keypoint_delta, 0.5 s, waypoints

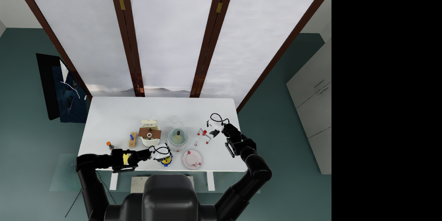R 294 1074 463, -49 87 -10, -20 0 98, 41, tips -53 122 179, -56 183 195, -58 128 143, -77 133 132, -96 140 122. L 22 1145 296, 28 93 -25, 87 -14 46, 10, tips 38 121 197, 41 168 209, 43 126 150, 65 130 145, 85 133 139. Camera 1269, 1 87 49, 100 -1 0

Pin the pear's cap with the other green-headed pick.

R500500500501500494498500506t500500500i500500500 L500519499491502495508499504t500500500i500500500r500500500
